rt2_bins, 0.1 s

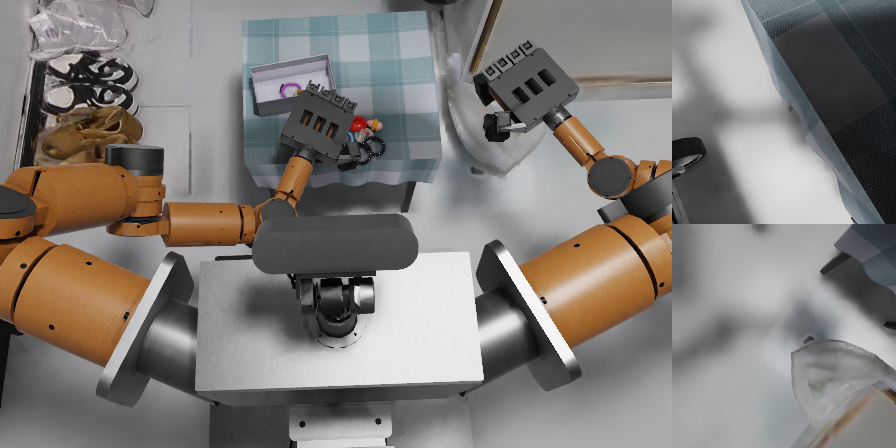R 450 -348 124, 8 8 -99, -99 8 -7, 34, tips -96 -77 146, -93 -111 149, -68 -127 147, -37 -90 43, -19 -109 36. L 444 -12 16, 6 2 -100, 97 22 6, 63, tips -96 71 152, -112 136 153, -86 154 152, -37 90 43, -19 109 34. Camera -219 0 1279, 34 -1 -94, -4 -100 -1

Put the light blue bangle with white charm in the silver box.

0 128 128 128 128 128 128 200 128 128 128 128 128 128 128 128 128 128 128 128 128 128 128 128 128 128 128 128 128 160 128 128 128 128 128 128 130 125 128 128 128 128 128 128 128
